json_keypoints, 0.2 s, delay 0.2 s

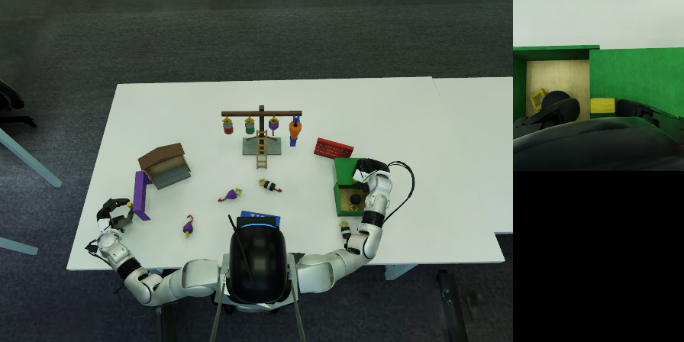R 337 -342 60, -2 41 -91, 100 -2 -3, 34, tips -29 65 129, -30 107 124, -56 44 53. L 249 418 82, 73 -68 -7, 68 73 0, 26, tips 23 66 122, 28 103 124, 53 41 49. Camera -126 -10 995, 48 1 -88, 0 -100 -2
{"right": {"points": [339.5, -391.5, 169.6, 310.1, -341.4, 61.2, 364.1, -342.4, 59.5], "thumb": [-29.4, 65.2, 129.0], "index": [-29.8, 106.5, 123.7], "middle": [-56.1, 43.8, 53.1]}, "left": {"points": [161.2, 498.7, 90.1, 264.8, 434.4, 81.9, 233.6, 400.6, 82.0], "thumb": [23.4, 65.7, 121.9], "index": [28.3, 103.2, 123.6], "middle": [52.8, 40.5, 48.7]}}

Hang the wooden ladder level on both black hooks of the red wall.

{"right": {"points": [340.2, -390.3, 174.9, 308.9, -340.1, 66.0, 371.3, -340.8, 65.6], "thumb": [-29.6, 64.2, 129.2], "index": [-30.0, 107.0, 123.8]}, "left": {"points": [160.5, 497.6, 86.0, 266.8, 436.2, 77.5, 230.2, 396.5, 78.2], "thumb": [23.7, 64.7, 122.1], "index": [28.5, 103.6, 123.7]}}
